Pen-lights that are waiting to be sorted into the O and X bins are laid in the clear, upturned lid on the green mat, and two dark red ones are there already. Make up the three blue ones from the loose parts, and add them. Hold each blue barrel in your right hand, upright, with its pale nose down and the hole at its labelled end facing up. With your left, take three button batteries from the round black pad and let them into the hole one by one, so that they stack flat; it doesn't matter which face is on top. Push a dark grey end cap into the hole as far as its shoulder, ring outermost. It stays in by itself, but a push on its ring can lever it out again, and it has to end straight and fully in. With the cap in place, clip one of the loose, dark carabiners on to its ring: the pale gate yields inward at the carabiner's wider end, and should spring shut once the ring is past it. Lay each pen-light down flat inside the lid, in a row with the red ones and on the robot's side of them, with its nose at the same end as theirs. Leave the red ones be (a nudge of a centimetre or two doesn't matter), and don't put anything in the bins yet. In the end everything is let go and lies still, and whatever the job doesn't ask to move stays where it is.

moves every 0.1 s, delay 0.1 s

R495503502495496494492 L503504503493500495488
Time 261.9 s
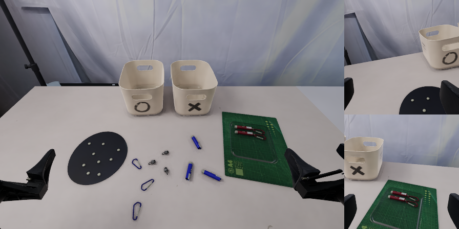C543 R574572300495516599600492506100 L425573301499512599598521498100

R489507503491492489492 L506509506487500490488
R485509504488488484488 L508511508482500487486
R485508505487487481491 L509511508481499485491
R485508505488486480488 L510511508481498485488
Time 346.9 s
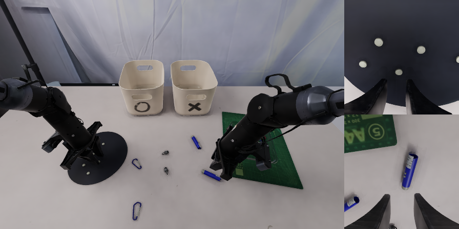C543 R532611315471595508468498405025 L445619322525597493521501598022

R494496496
R496496499
R498496501
R499496501
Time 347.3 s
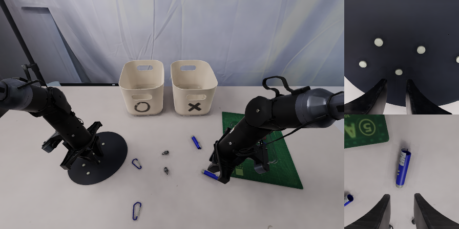C543 R530611313471595508468498405025 L445619322525597493521501598022

R499496502
R499496501
R500496501
R500497501
hold
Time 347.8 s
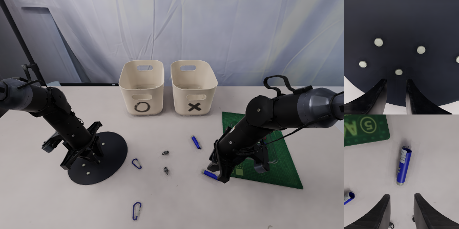C543 R530610313470595509468499405025 L445619322525597493521501598022

hold
hold
R498514501501499500500
R497527501501498500500
R497533501
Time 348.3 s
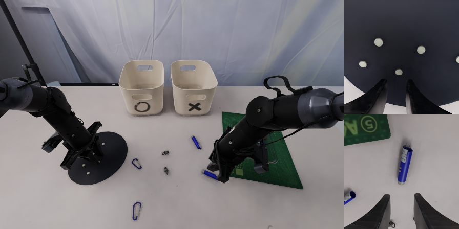C543 R530612314470595510467500406025 L445619322525597493521501598022

R498533500
R499527500
R500524500
R500516499
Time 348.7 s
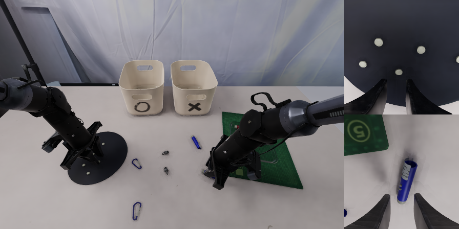C543 R529621314469595511468500405025 L445619322525597493521501598022

R501510499
R501506498499499500491
R501506498499499499491
R501506498499499499479
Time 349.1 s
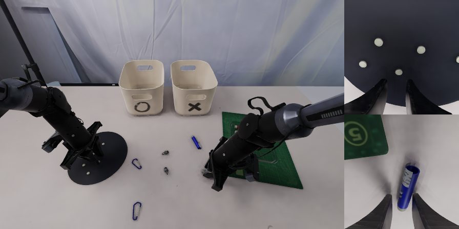C543 R529623314469594511468501405019 L445619322525597493521501598022

R502506498499499499483
R502505498499499499488
R501505498499499499488
R501491498498500499488
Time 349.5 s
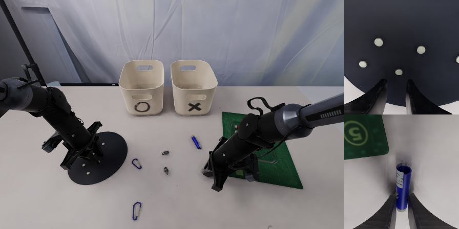C543 R529623314469594511469501405012 L445619322525597493521501598022

R501477498
R501464498
R500454501
R500465502509477498490
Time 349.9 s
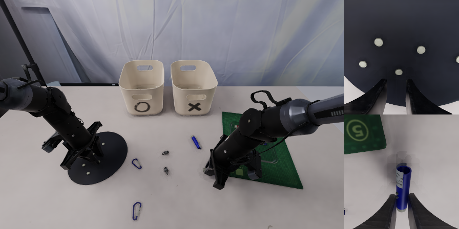C543 R529617313470595509469499405012 L445619322525597493521501598022

R501479502516456496490
R501489502522439494490
R500491503524433493490
R501492503525432493490
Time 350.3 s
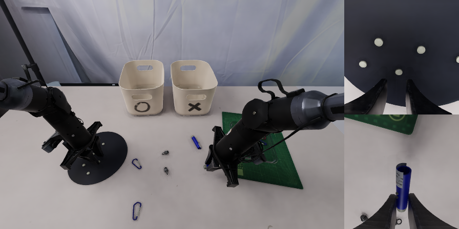C543 R529612313469595509515514402012 L445619322525597493521501598022

R501492503525432493490
R501492503525431493490
R501492502525432493490
R497491503523448493490
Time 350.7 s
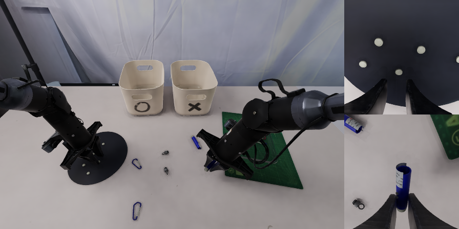C543 R528612313468594509579531447012 L445619322525597493521501598022

R493490503521465494490
R490489504521478495490
R488489506521481496490
R487488507522482496490
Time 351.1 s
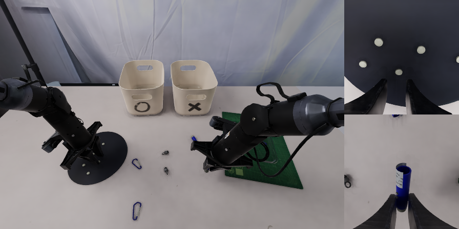C543 R527611313470594515594532490012 L445619322525597493521501598022

R486487507522482497490
R485486507522482498490
R484486507522482499490
R483486507522481499490 L500507500
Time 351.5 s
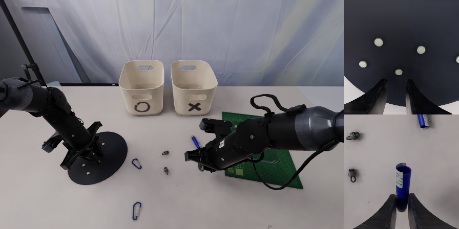C543 R523611313470591528595527516012 L445619322525597493521501598022

R483485507522481500490 L501514499
R482485507522481501490 L501518499
R480484506522481501490 L500519499
R479484506521481502490 L501513500
